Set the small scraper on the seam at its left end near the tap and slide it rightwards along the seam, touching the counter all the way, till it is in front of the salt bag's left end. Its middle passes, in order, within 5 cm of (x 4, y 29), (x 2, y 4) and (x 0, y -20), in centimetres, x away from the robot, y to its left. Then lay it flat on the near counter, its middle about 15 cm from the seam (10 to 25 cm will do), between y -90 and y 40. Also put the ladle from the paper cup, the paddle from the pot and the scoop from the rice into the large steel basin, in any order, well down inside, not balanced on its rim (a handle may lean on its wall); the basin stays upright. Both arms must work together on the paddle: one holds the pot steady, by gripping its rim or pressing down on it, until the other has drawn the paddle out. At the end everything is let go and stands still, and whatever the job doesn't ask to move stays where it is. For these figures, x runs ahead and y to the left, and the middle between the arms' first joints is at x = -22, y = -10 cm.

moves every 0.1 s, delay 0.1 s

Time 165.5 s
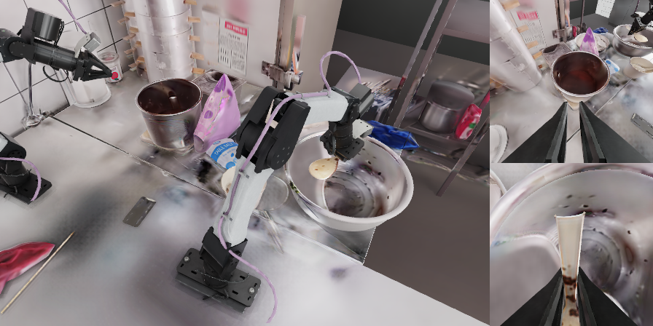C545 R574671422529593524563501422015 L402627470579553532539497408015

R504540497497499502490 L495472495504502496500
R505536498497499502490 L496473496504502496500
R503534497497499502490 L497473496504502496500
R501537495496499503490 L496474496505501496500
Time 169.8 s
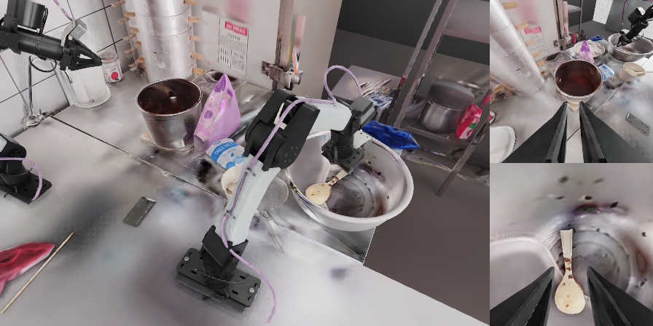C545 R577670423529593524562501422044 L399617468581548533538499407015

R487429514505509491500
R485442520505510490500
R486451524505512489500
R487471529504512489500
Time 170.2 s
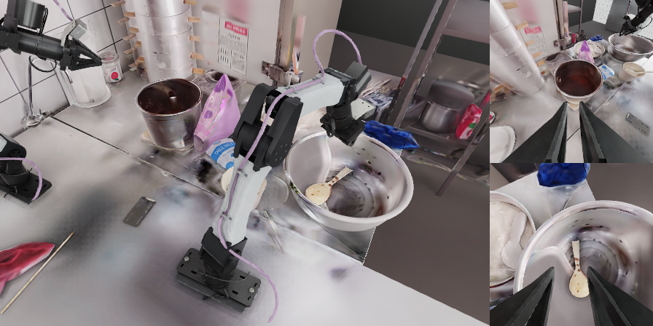C545 R574651431539588528558500419044 L399617468581548533538499407015

R488485533504512489500
R492496530503511491500
R497506533504511491506
R500512537504511491506
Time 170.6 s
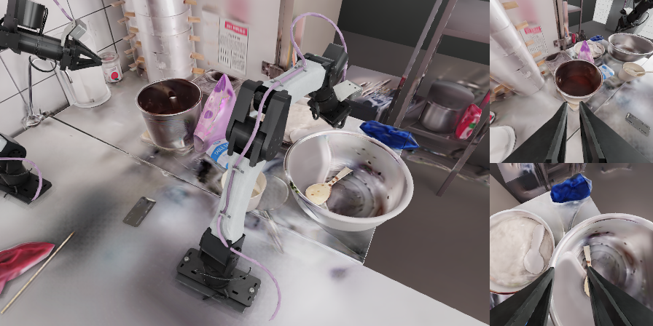C545 R568647442547583528553499415046 L399617468581548533538499407015

R499514541505511490500
R501508532505508491500
R500506532505508490500
R501505533506509490500
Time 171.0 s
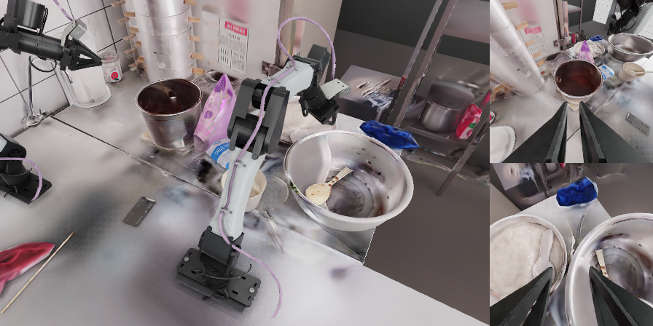C545 R565653452553580527548498413049 L399617468581548533538499407015

R500507539506510489500
R498508533505508491500
R498508527504507492507
R501505521504507492507
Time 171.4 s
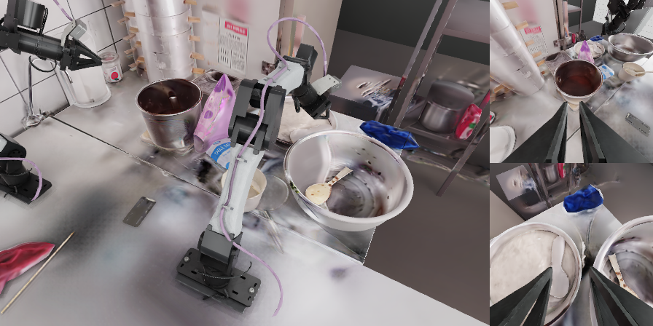C545 R563656463559576528544498410052 L399617468581548533538499407015

R503502520504507492500
R501503519504506493500
R500505517503506494500
R500505513502505494500
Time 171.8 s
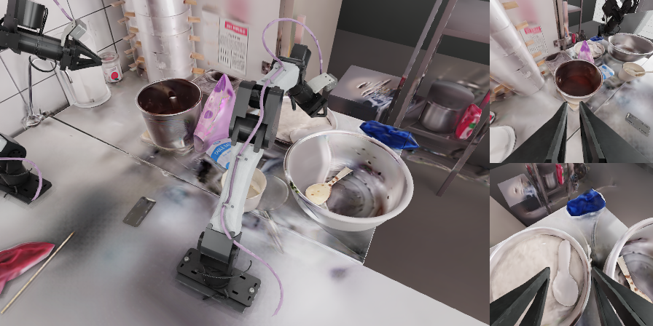C545 R563657468563573528541499409056 L399617468581548533538499407015

R501504512502505495500
R500504510501504495500
R500504511502504495500
R499506509501504496500
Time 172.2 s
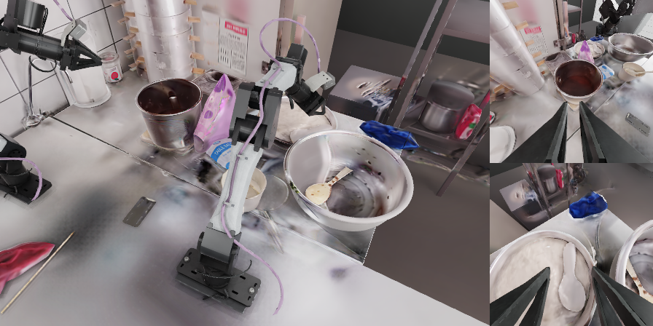C545 R563657471565570528539500408056 L399617468581548533538499407015

R499506507500504496500
R500505505500503496500
R500504501499503497500
R501504499499503497500
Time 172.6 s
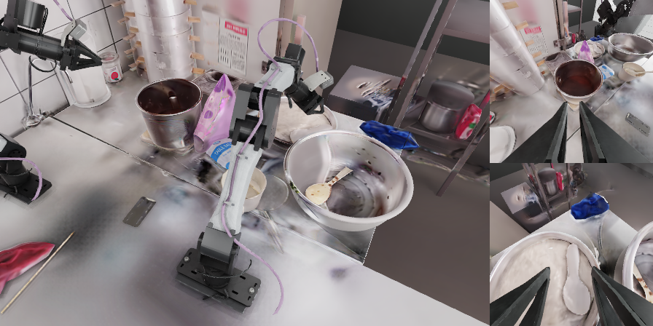C545 R562657473566569528538501408056 L399617468581548533538499407015

R501504500499503497500
R500504500499502497500
R500505500
R500504501
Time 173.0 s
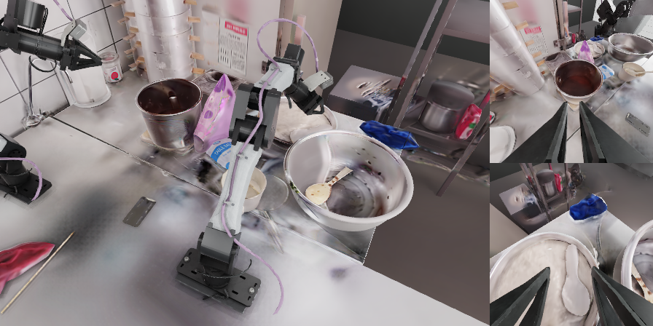C545 R562657473568568527537499407056 L399617468581548533538499407015

R500504501
R501504500
R500504500
R500503499
